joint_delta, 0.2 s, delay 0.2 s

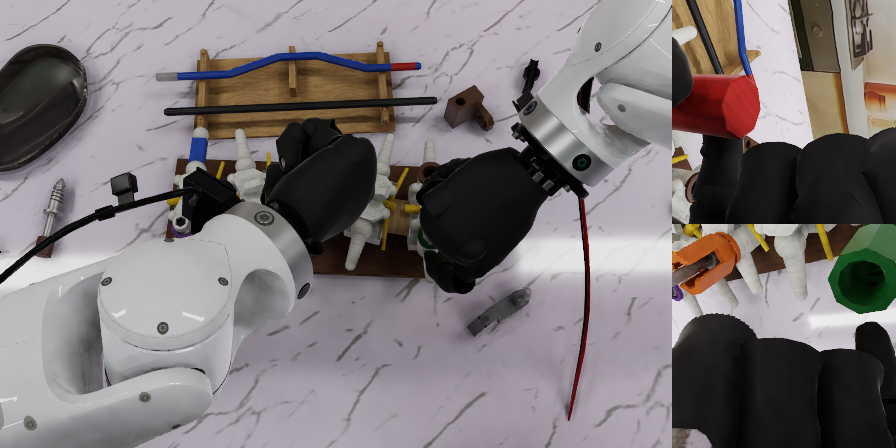R joints -16 -45 -11 -87 -120 -35 -64, 358 -105 118, 9 -2 -100, 46 -89 6, 43, tips -26 -113 211, -14 -166 206, -24 -125 103, -9 -127 94, 10 -120 89. L joints 65 -49 -25 -124 120 -23 -35, 411 42 177, 54 36 -76, 56 -83 1, 19, tips -1 146 194, 2 164 186, -15 136 94, 0 135 82, 16 127 79. Camera 151 -2 700, 35 2 -93, 0 -100 -2

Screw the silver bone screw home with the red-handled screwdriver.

R500500500500500500500502t500500500i500501500 L435613521520543524797481t500500500i500500500
